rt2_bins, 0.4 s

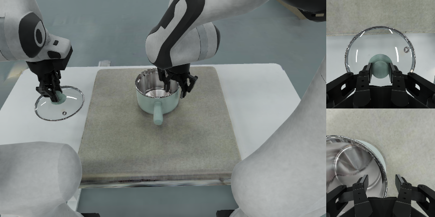R 430 -64 133, 2 5 -100, -50 -86 -6, 50. L 382 321 178, 1 1 -100, -100 2 -1, 30. Camera -195 -14 722, 68 -1 -74, -2 -100 -1

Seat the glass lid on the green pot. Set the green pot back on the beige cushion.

0 128 126 157 128 127 128 1 140 95 137 127 127 128 255
